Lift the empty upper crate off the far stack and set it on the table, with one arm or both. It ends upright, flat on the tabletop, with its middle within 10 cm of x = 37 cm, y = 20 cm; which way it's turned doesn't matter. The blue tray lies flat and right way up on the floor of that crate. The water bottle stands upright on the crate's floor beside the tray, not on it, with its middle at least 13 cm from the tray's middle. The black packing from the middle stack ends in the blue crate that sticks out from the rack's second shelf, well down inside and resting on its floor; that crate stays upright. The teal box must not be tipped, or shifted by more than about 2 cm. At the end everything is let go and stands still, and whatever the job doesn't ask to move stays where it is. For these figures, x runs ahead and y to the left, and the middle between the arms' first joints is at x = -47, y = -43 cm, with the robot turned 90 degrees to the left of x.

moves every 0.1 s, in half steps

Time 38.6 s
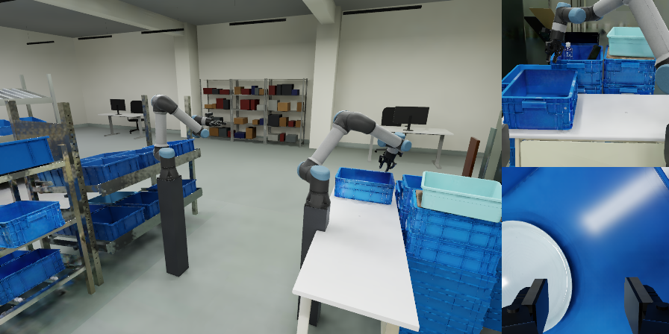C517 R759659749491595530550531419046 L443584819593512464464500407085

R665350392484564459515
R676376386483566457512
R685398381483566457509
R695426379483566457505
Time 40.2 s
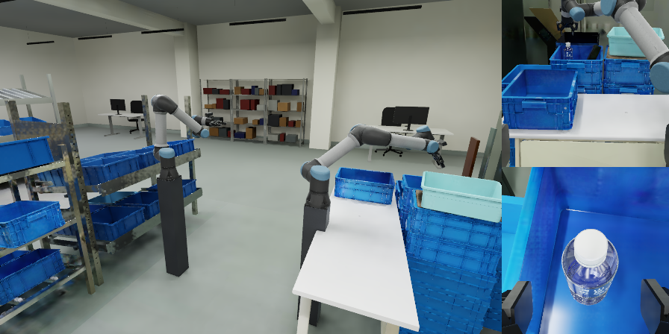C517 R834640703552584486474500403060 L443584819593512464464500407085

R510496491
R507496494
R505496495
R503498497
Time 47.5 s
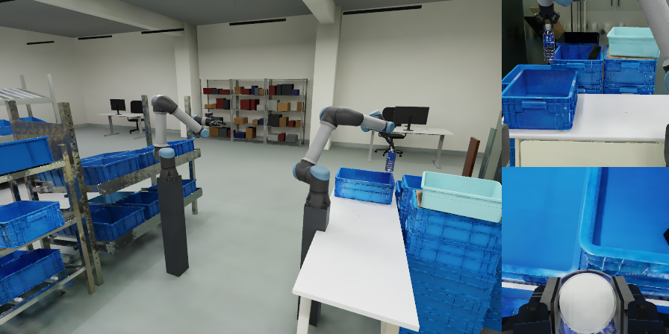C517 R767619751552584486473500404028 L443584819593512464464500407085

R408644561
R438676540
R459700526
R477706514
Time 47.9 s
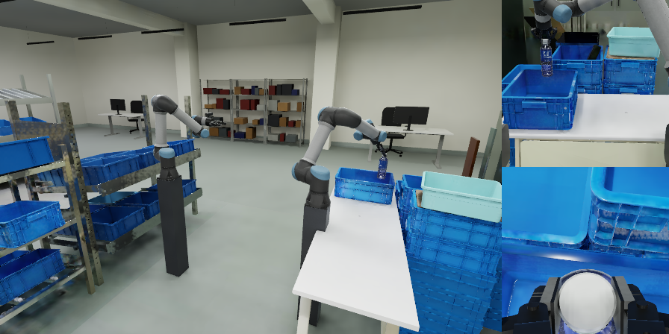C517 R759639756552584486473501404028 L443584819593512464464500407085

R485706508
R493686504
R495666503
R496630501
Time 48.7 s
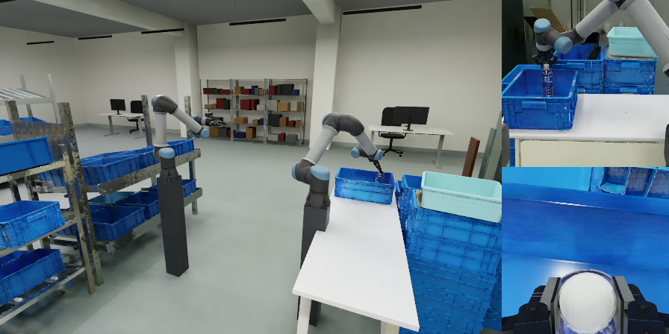C517 R758670757552584486473501404028 L443584819593512464464500407085

R498520500500500500529
R498512500500500500529
R498510500500500500529
R498508500500500500526
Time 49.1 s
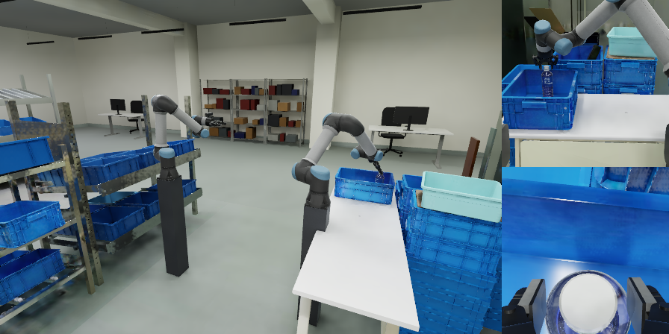C517 R758671757553584486473501404051 L443584819593512464464500407085

R498506500498500500511
R498506500
R498504500
hold
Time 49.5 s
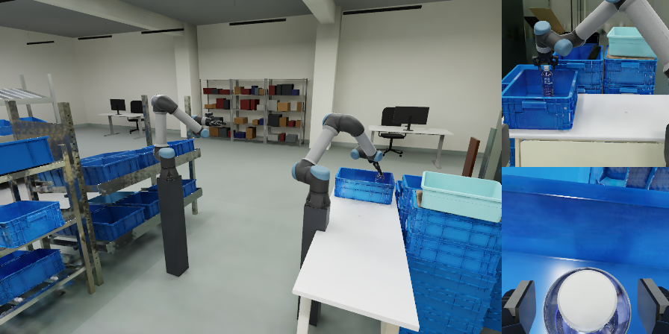C517 R757672757553584485473500404057 L443584819593512464464500407085

hold
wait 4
R500490502
R500482500
R507458496
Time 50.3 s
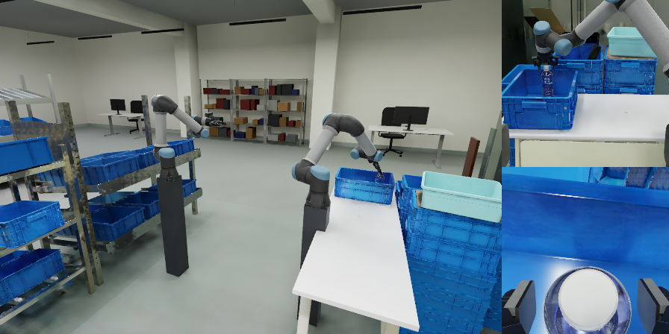C517 R757672757552584485473500404057 L443584819593512464464500407085

R515436494
R538410478502502500506
R557392464502504500506
R580398431504512499512
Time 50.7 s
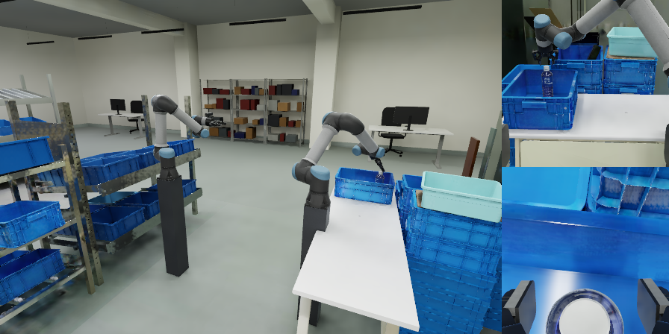C517 R761664755552584485472500404059 L443584819593512464464500407085

R598408402503520497512
R601436365505534497512
R600462336505546495510
R594488309507556494509
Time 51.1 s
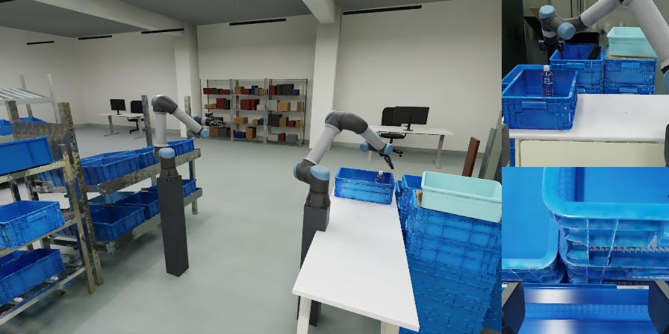C517 R773656741551584480461502408070 L443584819593512464464500407085

R587508290509566494506
R579520283509570494507
R575528280509572494505
R565530299507566494505
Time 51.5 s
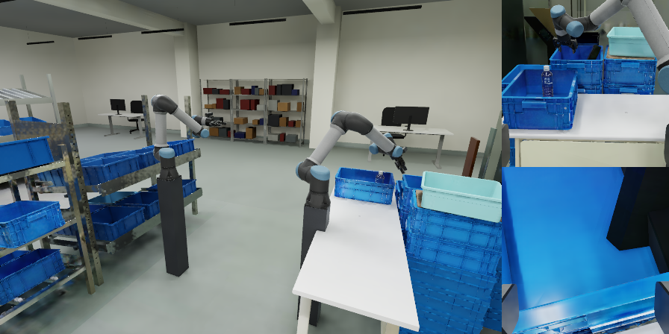C517 R783657716546584469437506423076 L443584819593512464464500407085

R555532320507558496500
R542526358505546497500
R532520394503534497500
R520512431502522500500
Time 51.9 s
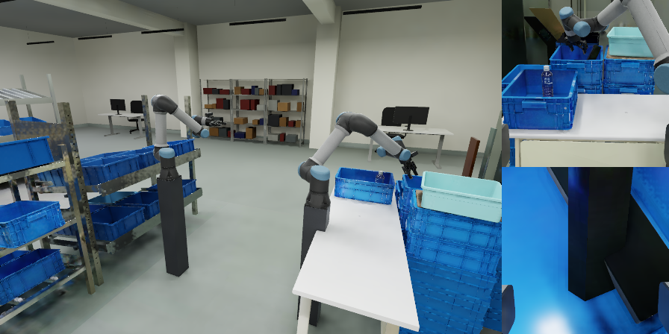C517 R788661698540584462422509437079 L443584819593512464464500407085

R512508458502514500500
R507504476500508500500
R503504487
R501502494
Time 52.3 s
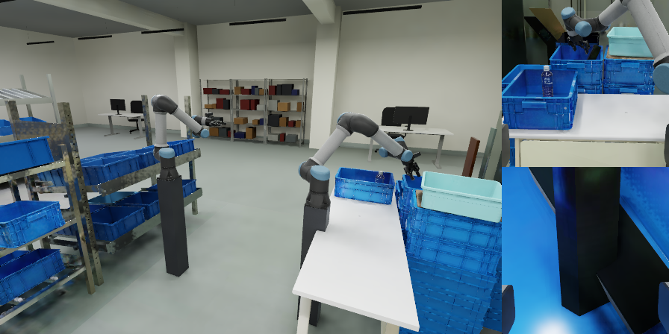C517 R789661694538584461420509441079 L443584819593512464464500407085

R501502496
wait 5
R503508497
R506516492
R518540481
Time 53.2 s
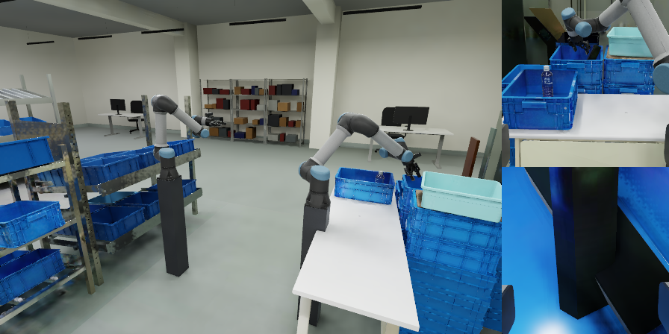C517 R790662693538584461419509441079 L443584819593512464464500407085

R530560472502498500500
R542586461
R550604453
R553612448
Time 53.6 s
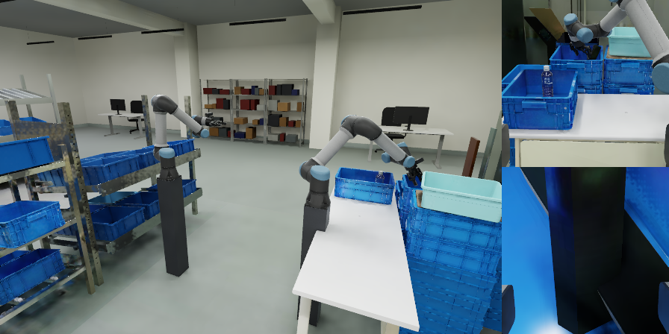C517 R794671689538584461420509441079 L443584819593512464464500407085

R555616446
R550608451
R546600454
R539582464
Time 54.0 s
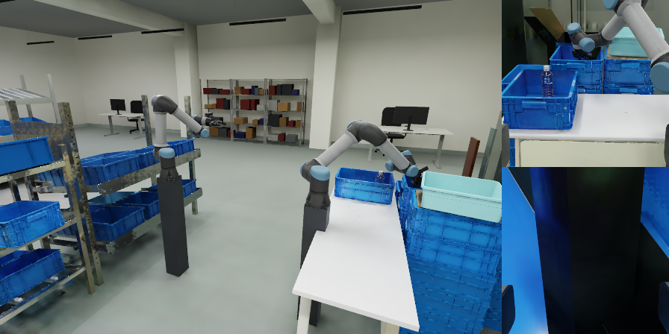C517 R800685683538584461420509441079 L443584819593512464464500407085

R532568470
R523550478
R517536486
R510524491500500500466
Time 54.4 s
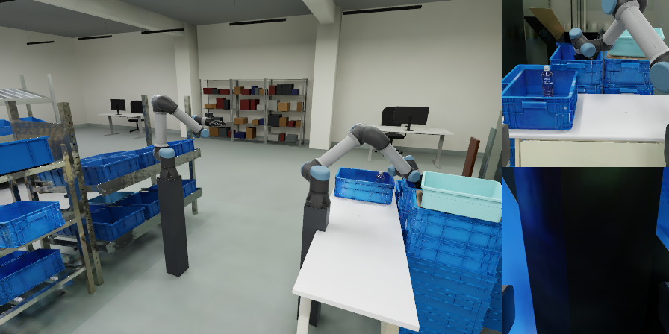C517 R803692680538584461420509441079 L443584819593512464464500407085

R507514496500500500466
R504508499500500500466
hold
R500502500500498500476
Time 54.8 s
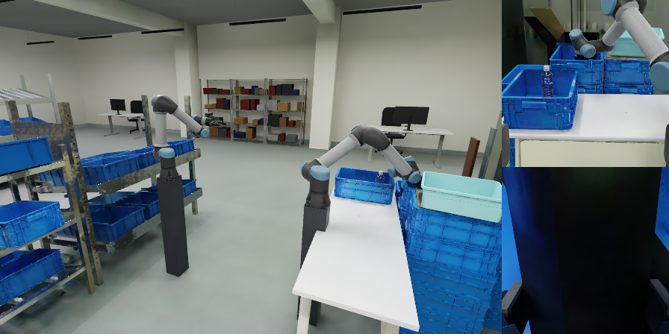C517 R804693679538584461420509441063 L443584819593512464464500407085

R500502500500498500482
R500502500500498500482
R500502500500500500482
hold
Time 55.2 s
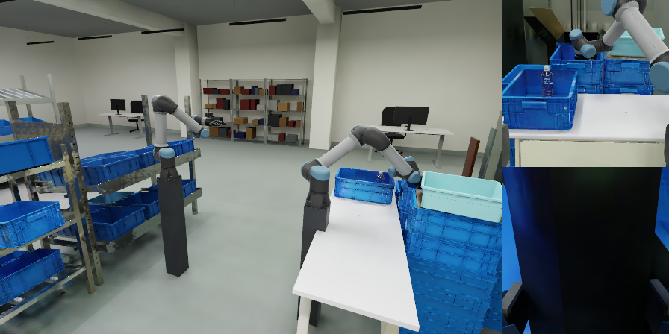C517 R804693679539584461420510441063 L443584819593512464464500407085

hold
R499494502
R499488504
R500462508
R501436512498500499490
R502392516497500495490
R504354517496498493490
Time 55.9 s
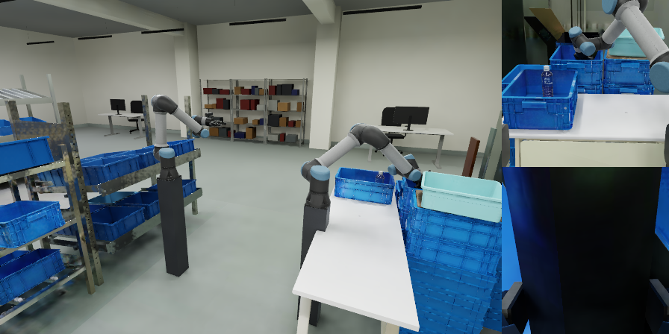C517 R804687680538584461420509441063 L443584819593512464464500407085

R504320516496498493490
R503296514498500492490
R502280510
R500272508
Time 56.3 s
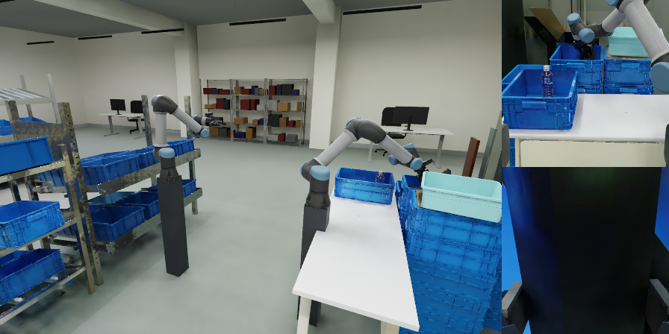C517 R804666682540582460420510440063 L443584819593512464464500407085

R481290517
R463308525
R439354537
R421392548
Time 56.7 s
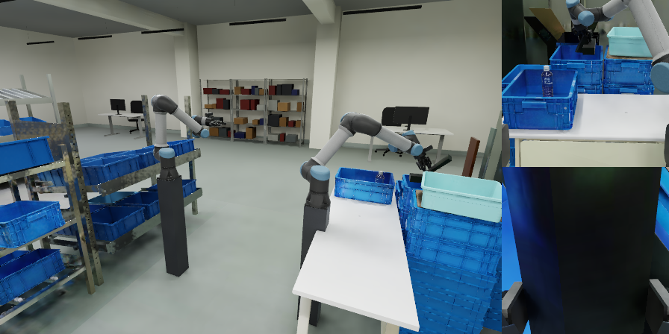C517 R801645684541582460420511441063 L443584819593512464464500407085

R422432545
R430460542
R449476529
R468484520
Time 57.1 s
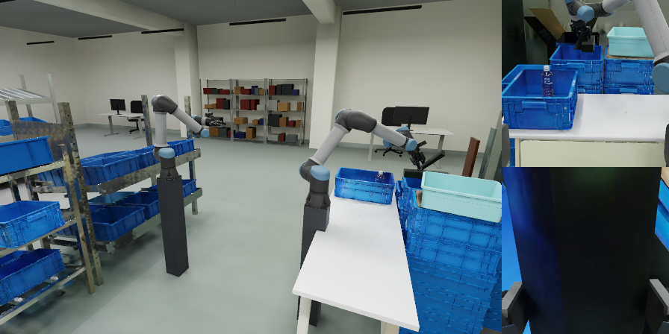C517 R793640689541582460420511441063 L443584819593512464464500407085

R482486511
R491488506
R495488503
R497488503
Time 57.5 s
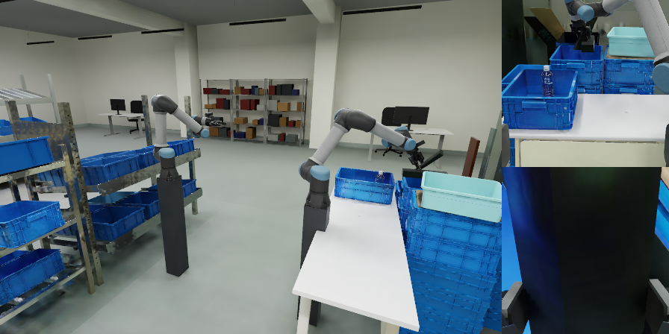C517 R791639690541582460420511441063 L443584819593512464464500407085

R497488503
R499492502
R498494500
hold
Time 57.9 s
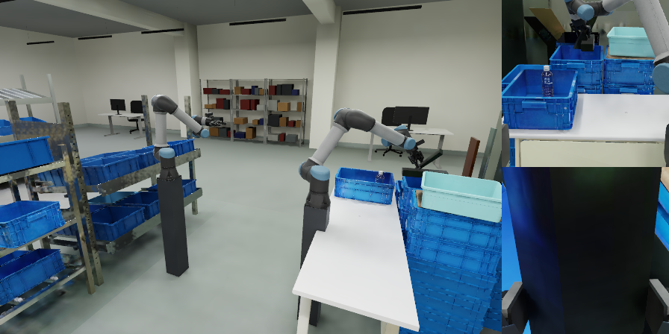C517 R791638690542582460420511441063 L443584819593512464464500407085

hold
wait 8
R495500503500498500490
R487496507500496500490
R468484520500490500490
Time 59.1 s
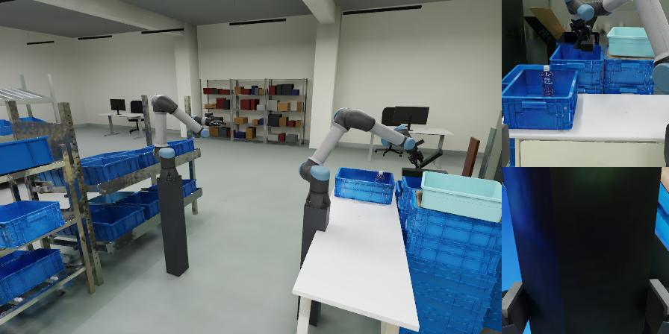C517 R790638690542582460421511440063 L443584819593512464464500407085

R450470531500486500490
R423450547500478502490
R400436561500472502490
R368422577502464501490
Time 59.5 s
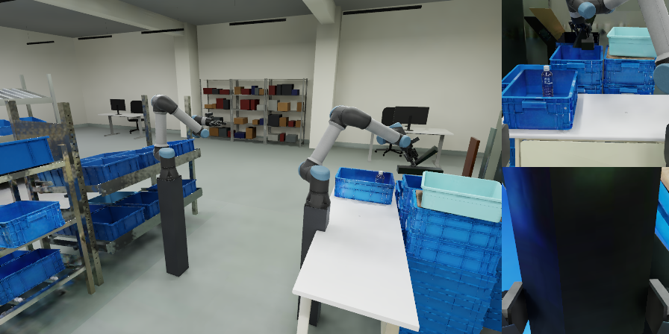C517 R782633695544582463426510434063 L443584819593512464464500407085

R345412591502456501490
R322410598502446501490
R307412604502438501490
R295420605501428504490
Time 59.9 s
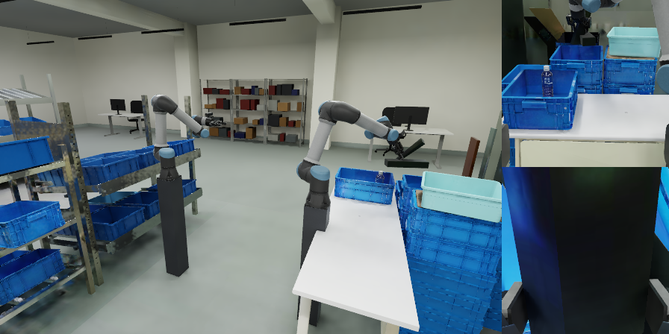C517 R762623706549583474441510420063 L443584819593512464464500407085

R289430604501422504490
R282444602501414504490
R277454601501406504490
R273464598501402506490
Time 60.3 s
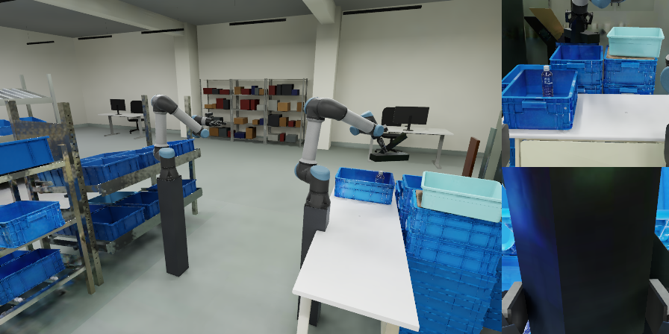C517 R736616718553584492471510405063 L443584819593512464464500407085

R270470597501398506490
R268474595501396506490
R266476596499394506490
R263478594499394504490
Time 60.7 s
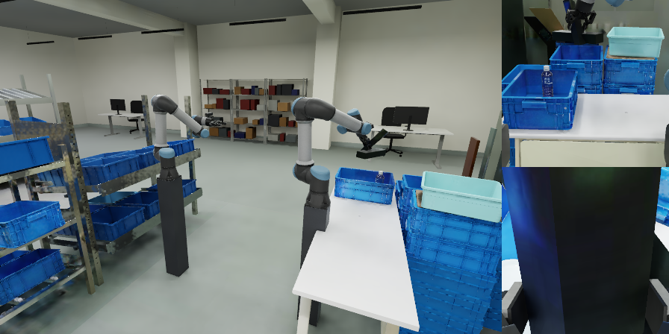C517 R709613730549586515514510401063 L443584819593512464464500407085

R260478595499394504490
R255478594497396505490
R251480593497396505490
R246480590495398503490
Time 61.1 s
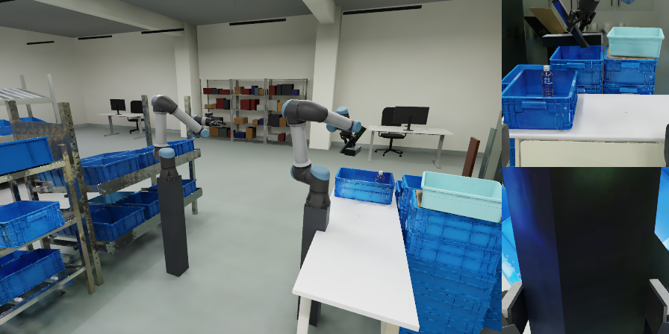C517 R680611742536587533554509416063 L443584819593512464464500407085

R244482589495398503490
R242482589495400503490
R239482588495400503490
R239480588493400504490
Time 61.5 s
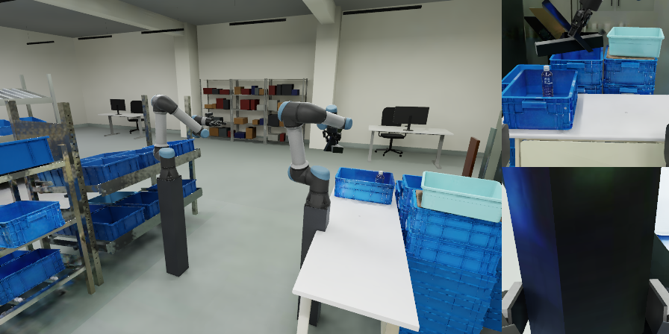C517 R649609753518589543583509446063 L443584819593512464464500407085

R239478588494400501490
R239478586494400501490
R239480586494402501490
R240482581494406501490 L500500502499500502500
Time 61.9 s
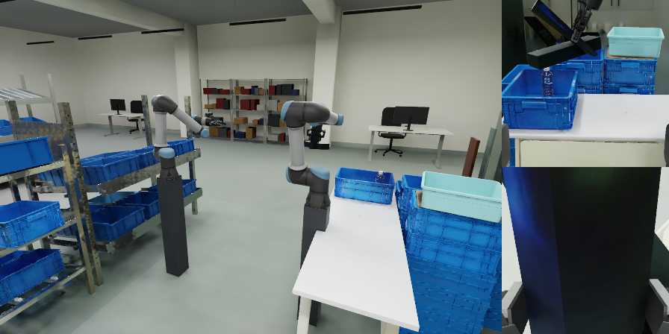C517 R618607764499590544598509484063 L443584819593512464464500407085

R239484579494410501490 L502498501495500503500
R238486575494418501490 L505492505490500509500
R237488572494424501490 L510486506486498512500
R238490567494430499490 L514478509478496518495
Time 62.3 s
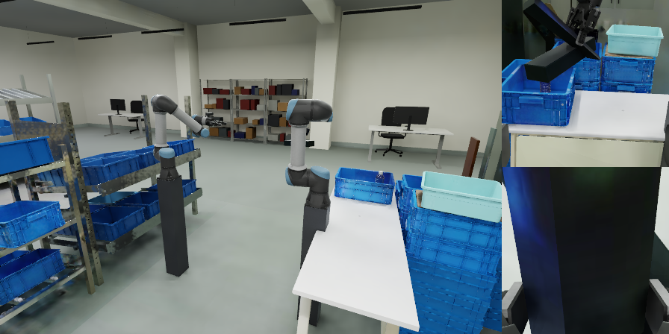C517 R587605773484591539598509519063 L444584820592513464464496407085

R238492563496436499490 L519472510473494523495
R239494561496440499490 L524464513464494531492
R238496557498444499490 L528458516457492537490
R240496557498446499490 L533454517452492540491
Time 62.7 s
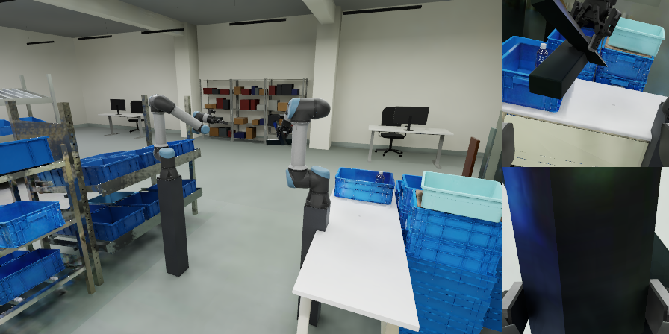C517 R556604781475592531590510543063 L447581822591520464469478408079

R240498555497448497490 L533452517449492543493
R241498554497448497490 L532454515450492541492
R243498554497450497490 L530456513454492538494
R263498549498452499490 L525462510460492532495
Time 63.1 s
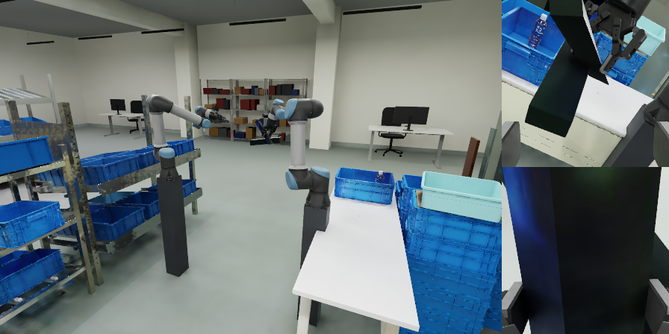C517 R526604788470592524579509561063 L450576824588528462477455414073

R280498545498456499490 L521466509468494528500
R314500539498462499490 L516474506476496520500
R339500533498468499490 L512480505483498514500
R378500523498476499490 L509486502488498509500
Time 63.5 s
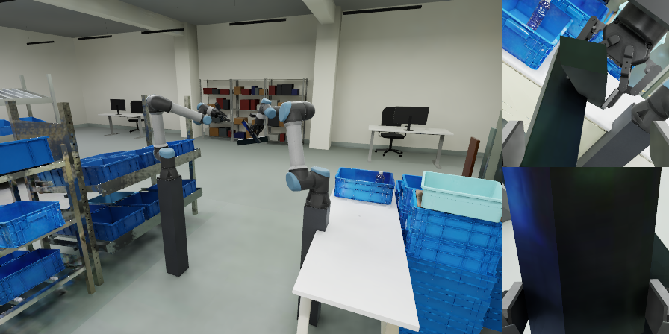C517 R503604793467593518568509573063 L453573825586532461484443419070

R410500518498482499490 L504490501493498506500
R443500510500488500490 L504492499
R465500506500494500490 L501494498
R480500503 L501494498
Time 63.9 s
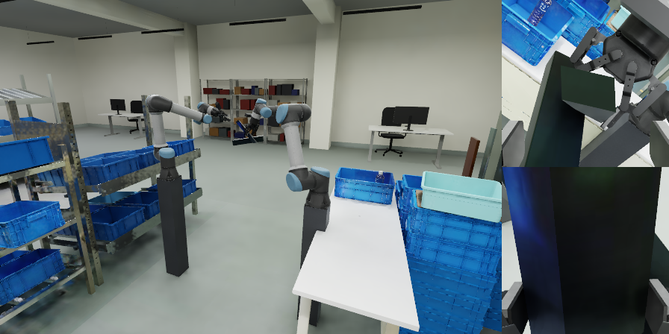C517 R494604794467593516564510576063 L453572825586533461486441420070

R488500503 L500496498
R494500501
R496500501
hold
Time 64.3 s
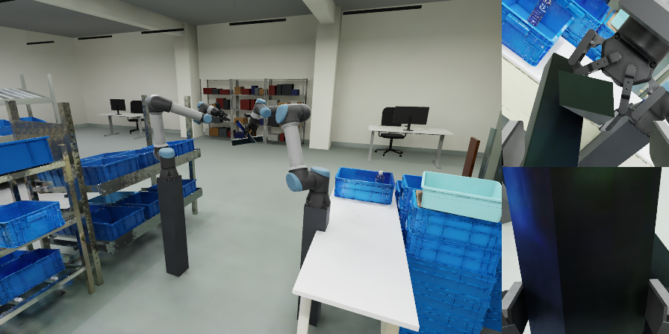C517 R493604795467593516563510577063 L453571825586533461486441420070

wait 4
L507506496
L517510492
L538522478
L558536467500500500500
L580548456
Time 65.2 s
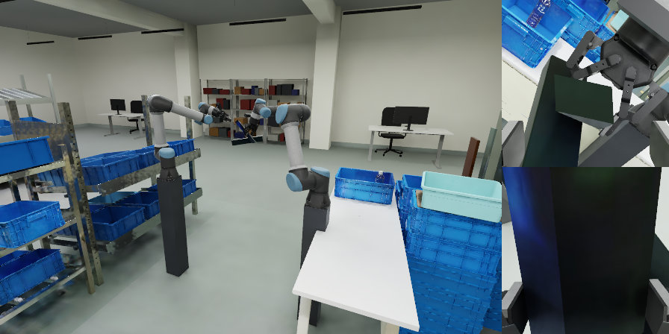C517 R493604795467593516563510577063 L457573823586532461486442420070

L596556448500498500500
L600554447
L601552449
L588544456
